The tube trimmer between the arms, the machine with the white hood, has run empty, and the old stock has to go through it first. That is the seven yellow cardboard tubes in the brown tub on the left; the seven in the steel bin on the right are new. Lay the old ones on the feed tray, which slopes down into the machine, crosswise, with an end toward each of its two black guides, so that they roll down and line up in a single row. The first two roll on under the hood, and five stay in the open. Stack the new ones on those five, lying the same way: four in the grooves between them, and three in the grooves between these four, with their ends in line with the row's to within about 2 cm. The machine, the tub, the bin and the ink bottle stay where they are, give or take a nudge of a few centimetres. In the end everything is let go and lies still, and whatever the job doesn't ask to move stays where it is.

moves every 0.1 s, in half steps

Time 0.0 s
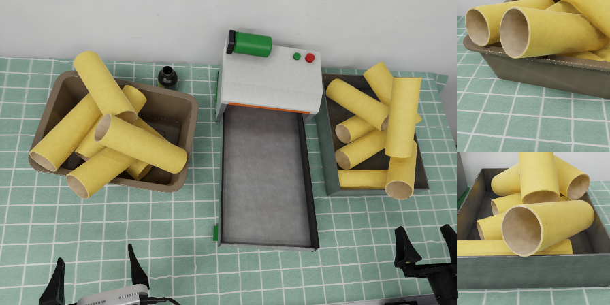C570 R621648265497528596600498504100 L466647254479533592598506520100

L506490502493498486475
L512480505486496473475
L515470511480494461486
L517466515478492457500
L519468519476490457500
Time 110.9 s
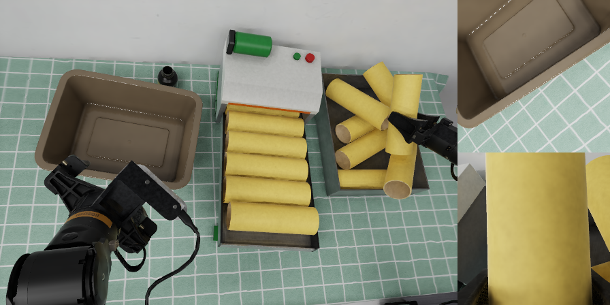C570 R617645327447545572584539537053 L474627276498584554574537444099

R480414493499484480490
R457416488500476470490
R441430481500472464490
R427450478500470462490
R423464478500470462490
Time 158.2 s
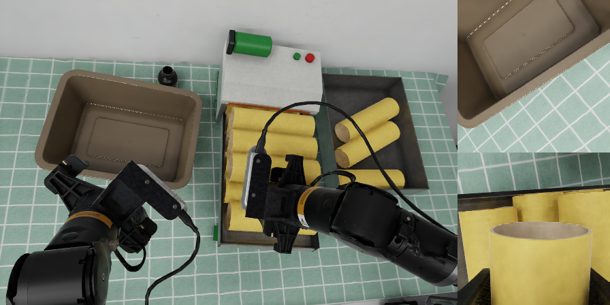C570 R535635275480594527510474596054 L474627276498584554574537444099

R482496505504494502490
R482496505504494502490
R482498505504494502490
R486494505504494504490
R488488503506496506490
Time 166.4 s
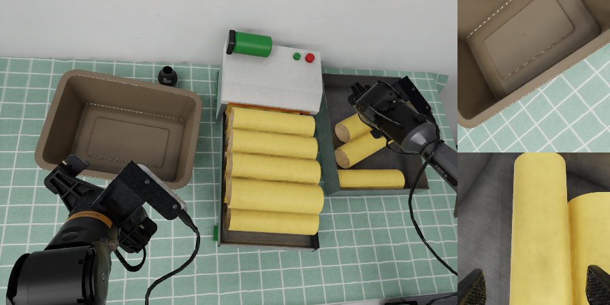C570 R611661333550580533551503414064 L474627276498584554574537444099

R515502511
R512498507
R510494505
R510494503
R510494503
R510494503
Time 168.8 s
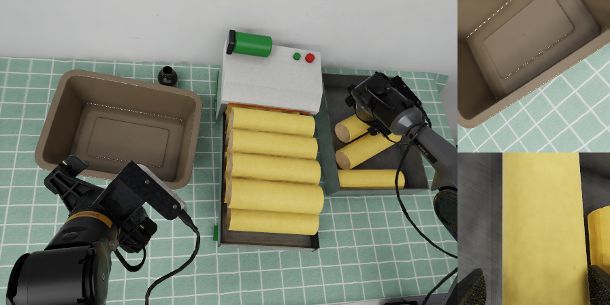C570 R617674337549585519549491413064 L474627276498584554574537444099

R502522508494500502500
R502518506
R500516504
R500514506496498504500
R498512506
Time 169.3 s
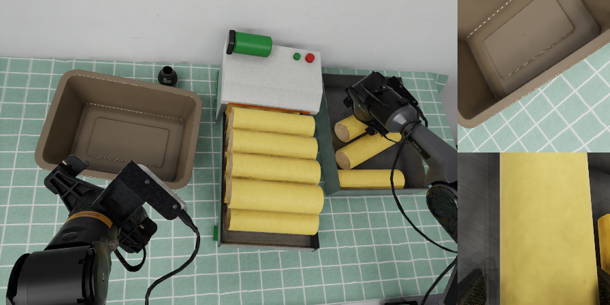C570 R619677338550585517549489413064 L474627276498584554574537444099

R498510506
R496508504498500504479
R494506502498500504479
R494504502498500504489
R494504500500500502490
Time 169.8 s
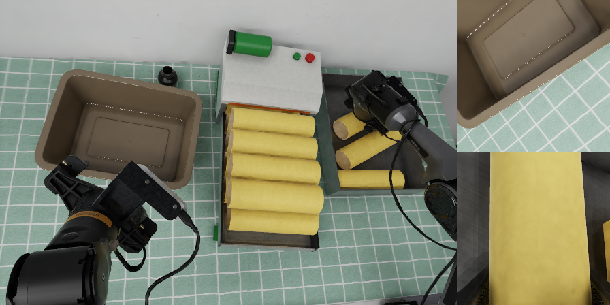C570 R619678339549585516549488413053 L474627276498584554574537444099

R494504500500498502490
R494504500
R494484500502498502490
R496464500506498502490
R494436498504486506490
R494412498502474508490
R492404500499462510490
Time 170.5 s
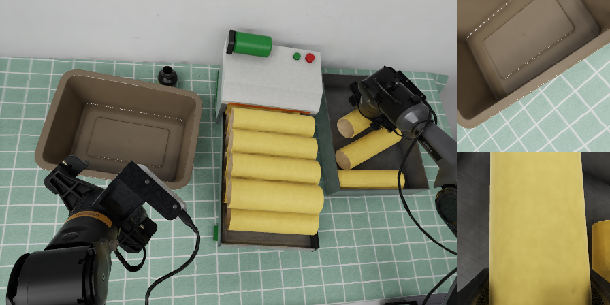C570 R618670338545587519556489418053 L474627276498584554574537444099

R492408500495454510490
R486418497495450510490
R482422497496450508490
R478424497498448508490
R474424497498448508490
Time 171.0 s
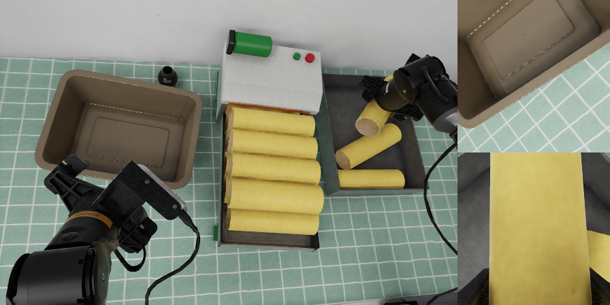C570 R615655336531591525580489441053 L474627276498584554574537444099

R472426494500448508490
R468426492502448506490
R464426492504448506490
R463426490506448506490
R459430490508448506490
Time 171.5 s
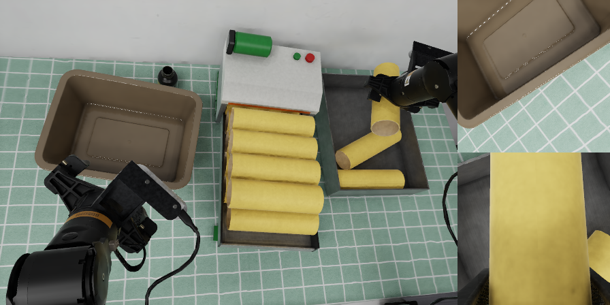C570 R608644334516594531596493473053 L474627276498584554574537444099

R457432488508450506490
R453436487510450507490
R449440485510448507490
R445442485512448505490
R441444483512448505490
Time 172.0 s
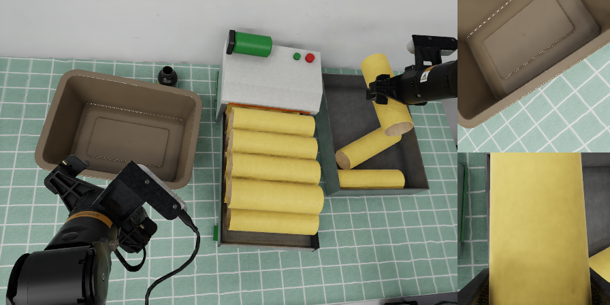C570 R600634330500593536600498507053 L474627276498584554574537444099

R439448482514448505490
R435452482514448507490
R433454480514448507490
R433456480516448507490
R431458480516448505490
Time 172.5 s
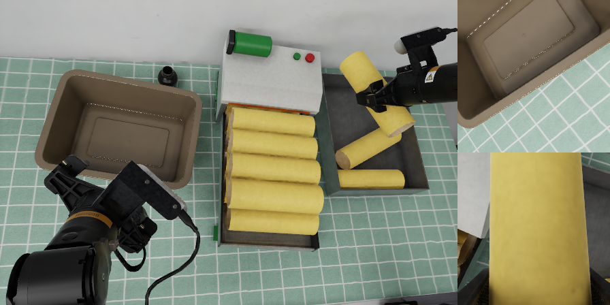C570 R589628326483592536591500541053 L474627276498584554574537444099

R429460480516448505490
R429464480518448505490
R427464480518448507490
R427464480520450507490
R425468480518450507490
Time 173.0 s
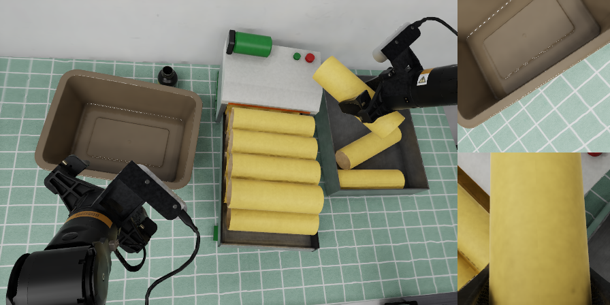C570 R576626321468589532571500571053 L474627276498584554574537444099

R425470480520450507490
R423474480520450507490
R423478480520450507490
R421482481520450507490
R421490481518450507490
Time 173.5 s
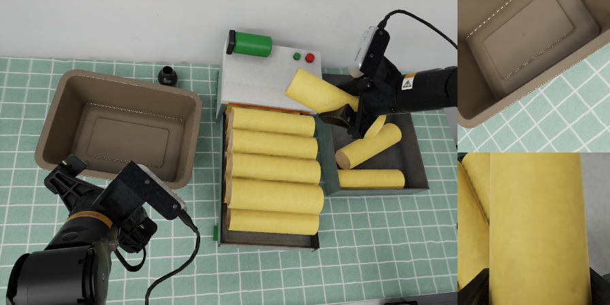C570 R563624316455586525542495591053 L474627276498584554574537444099

R419498483518450505490
R423506484516454505490
R431510486516460505490
R442508491514468505490
R456510497510478505490
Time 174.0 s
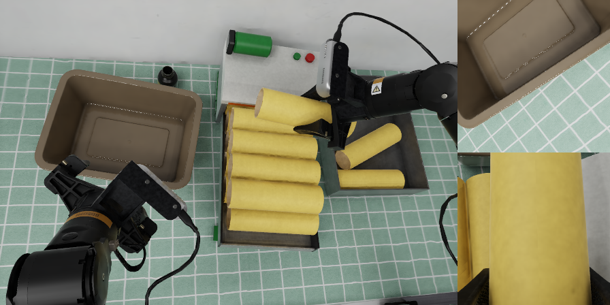C570 R551628312448584516513489599053 L474627276498584554574537444099

R466512502506486502490
R474510505506492502490
R478506505506494502490
R480504505506496502490
R480504503504496502490
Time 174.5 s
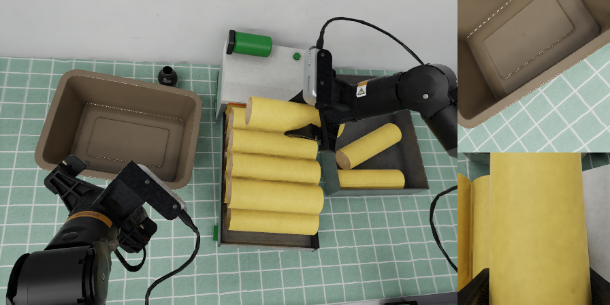C570 R548632311448584513507489599053 L474627276498584554574537444099

R480506503
R480504503504496502490
R484498505
R488494505
R490490505504500504490
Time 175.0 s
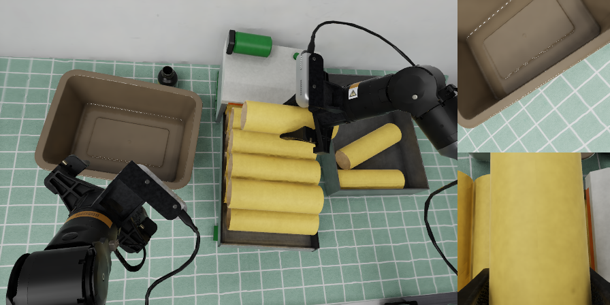C570 R546634311449585511504490599053 L474627276498584554574537444099

R490488505504500504490
R490488505504500504490
R490490503504500504490
R492492502
R494494502
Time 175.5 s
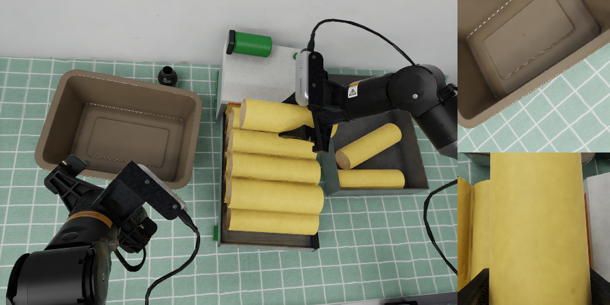C570 R545633312447584512504489599053 L474627276498584554574537444099

R496496502
R498496502
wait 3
R498512500496502500490
R496524500492502498490
R496532500490502495490
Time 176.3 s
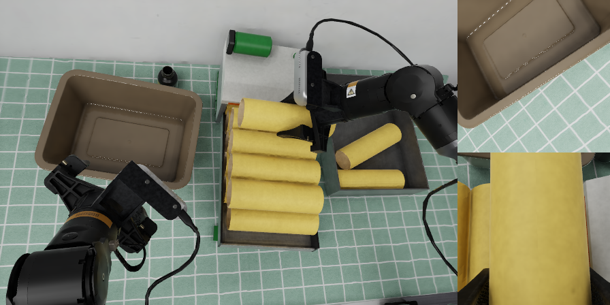C570 R544634312447584512504489599053 L474627276498584554574537444099

R498536502490502495490
R500532500492502496490
R502528500492502496490
R502524500494502498490
R504522500494502498490
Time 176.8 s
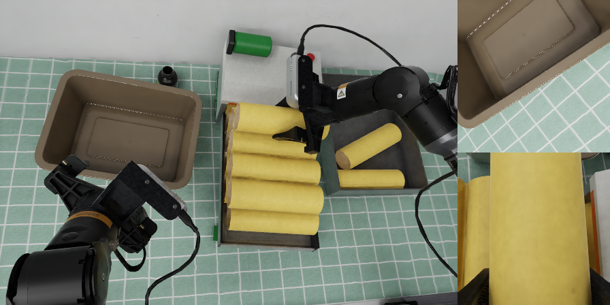C570 R544638312448585509504492600053 L474627276498584554574537444099

R504518500496502498514
R504516498494502498511
R502514498494502498507
R504516496494502498500
R504514496
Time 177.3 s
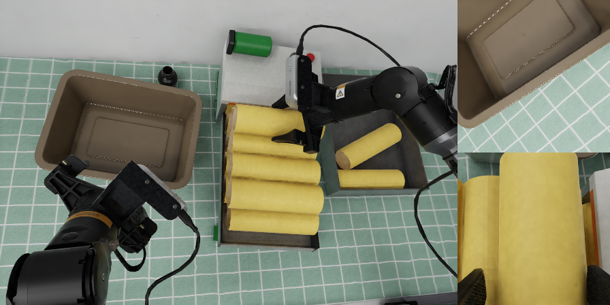C570 R544639312448585509504492600064 L474627276498584554574537444099

R504512496
R508494494500500500500
R514472493504500504500
R525442491508506508500
R535412492511512513500
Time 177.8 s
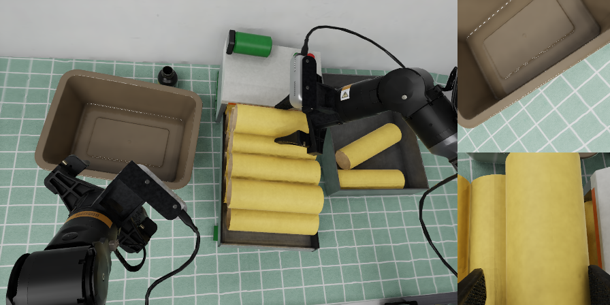C570 R545636311447584510506492599064 L474627276498584554574537444099

R542408494505526512511
R546420497497538510511
R550442497488546507506
R558458499486550505500
R566472500484550501500
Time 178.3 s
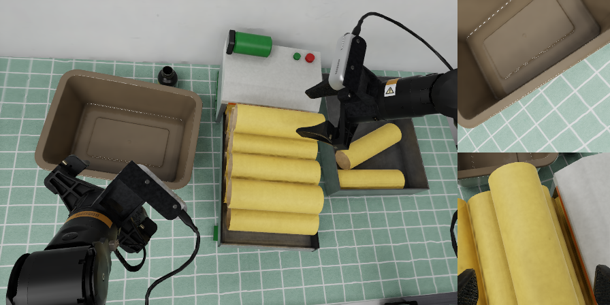C570 R553622311446581522532496595074 L474627276498584554574537444099

R572480502484550499500
R572490504482550499500
R572498502482550499500
R572508502482550497500
R570512502482548497500
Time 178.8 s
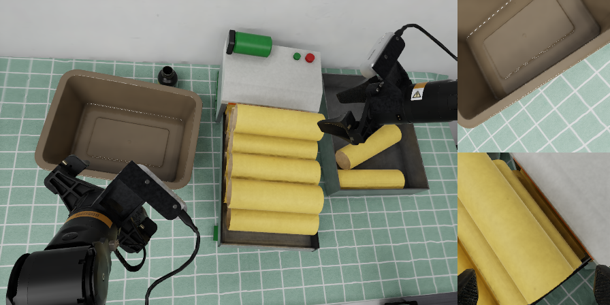C570 R565622312454584528562508578074 L474627276498584554574537444099

R570514504482548497500
R568514506482550497500
R566516504482550495500
R564518504482550495500
R564522502484550495500
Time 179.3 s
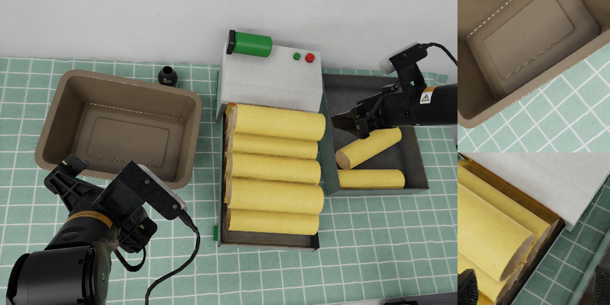C570 R575626313465588530584516551074 L474627276498584554574537444099

R564524502484550495500
R564524502484550493500
R562524506486550493500
R562526506486552493500
R562530504486552493500
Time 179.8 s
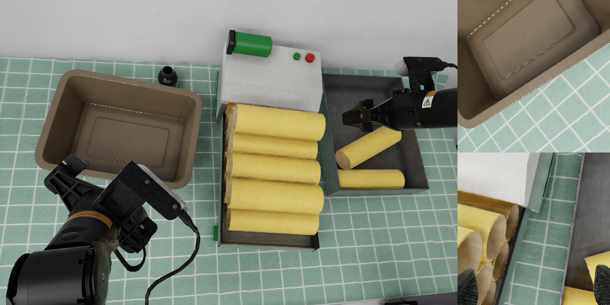C570 R584630314477592531597518518074 L474627276498584554574537444099

R562534504486552493500
R562538504484552493500
R560540505484552493500
R560542503486552491500
R560542503486552491500
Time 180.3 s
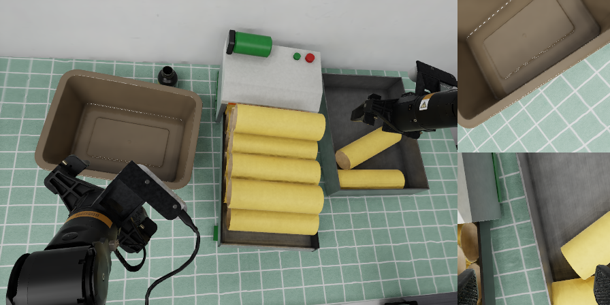C570 R593637316489595529597516482074 L474627276498584554574537444099

R560542501488552491500
R560542503488552491500
R560542503489552489500
R560542503491552489500
R560542501491552489500
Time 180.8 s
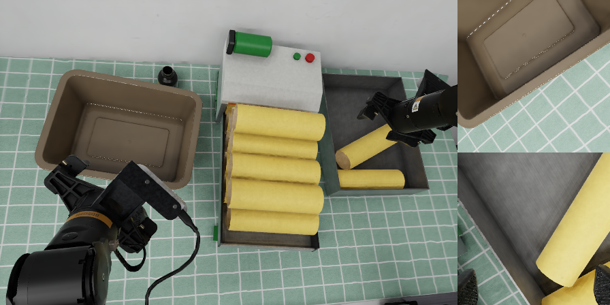C570 R601645317502597525585511448074 L474627276498584554574537444099

R560542499493552490500
R560542499493552488500
R560542499495554488500
R558540501495550488500
R546530499497536490500
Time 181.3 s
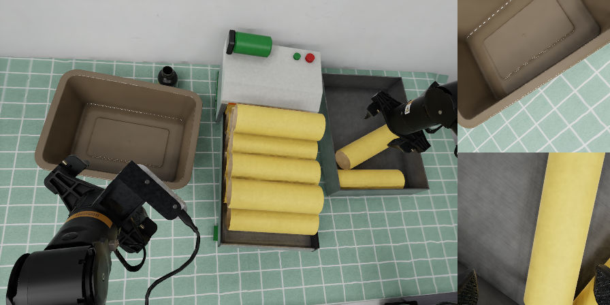C570 R610652319514597519562507422074 L474627276498584554574537444099

R540526498496524492500
R536520498496518492500
R536520498496514492500
R534518498496512492500
R532516498496510492500
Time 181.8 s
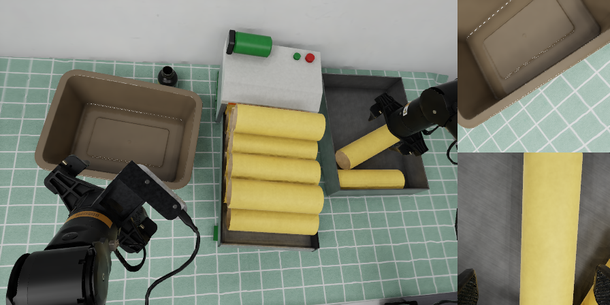C570 R614656319518597516553504415074 L474627276498584554574537444099

R530516498496510492500
R530516498496508492500
R530516498496508494500
R526512499496506494500
R522506499498504494500
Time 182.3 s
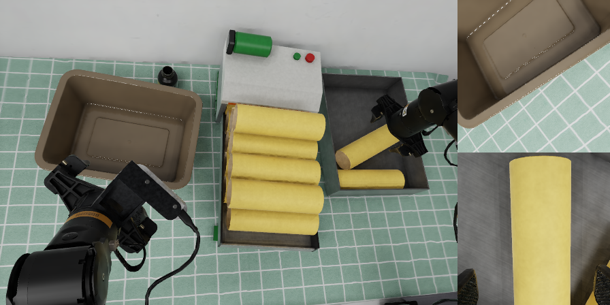C570 R616659319519597513549502413074 L474627276498584554574537444099

R516502499
R516500499
R516500499
R514500499
R512500499
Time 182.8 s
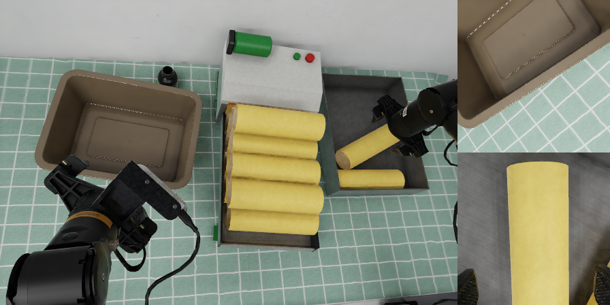C570 R617659319521597513548501412074 L474627276498584554574537444099

R508500498
R506500498
hold
hold
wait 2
R486526493
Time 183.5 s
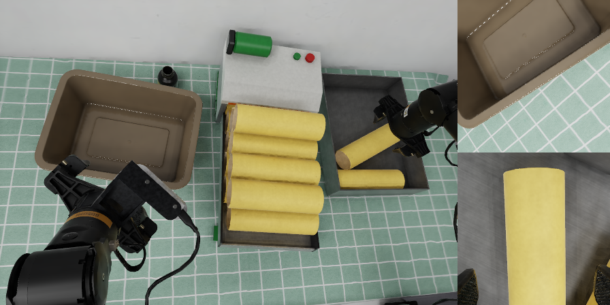C570 R618659319522597512548500412074 L474627276498584554574537444099

R475554489
R473554488
R476556497
R484556501
R494552506
